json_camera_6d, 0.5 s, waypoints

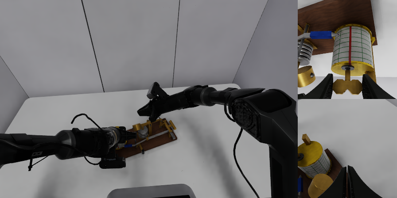R -31 53 687, -84 29 45, 25 -54 80, 0. L -121 130 632, 1 11 99, -100 2 1, 35. Camera 635, -1 -73 -69
{"right": {"position": [-0.031, 0.053, 0.687], "rotation": [-0.479, -0.788, -0.387, 0.247, -0.544, 0.802], "gripper": 0.000}, "left": {"position": [-0.121, 0.130, 0.632], "rotation": [0.018, 0.994, -0.111, -1.000, 0.019, 0.007], "gripper": 0.035}}

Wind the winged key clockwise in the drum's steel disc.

{"right": {"position": [-0.031, 0.053, 0.687], "rotation": [-0.479, -0.788, -0.387, 0.246, -0.544, 0.802], "gripper": 0.000}, "left": {"position": [-0.121, 0.127, 0.633], "rotation": [0.011, 0.994, -0.110, -1.000, 0.013, 0.015], "gripper": 0.022}}
